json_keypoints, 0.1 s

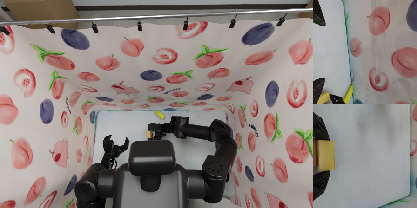R 300 48 70, -2 62 -79, 100 2 -1, 60. L 269 225 222, 80 -12 -59, -15 -99 1, 95. Camera 37 -31 1448, 34 2 -94, 0 -100 -2
{"right": {"points": [302.2, -26.0, 164.2, 260.1, 47.5, 70.2, 340.5, 48.8, 69.6]}, "left": {"points": [173.4, 240.3, 292.1, 261.2, 168.7, 222.4, 277.8, 282.1, 221.2]}}

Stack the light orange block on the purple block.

{"right": {"points": [295.9, -59.9, 165.7, 276.3, 14.4, 71.4, 315.4, 14.1, 71.3]}}
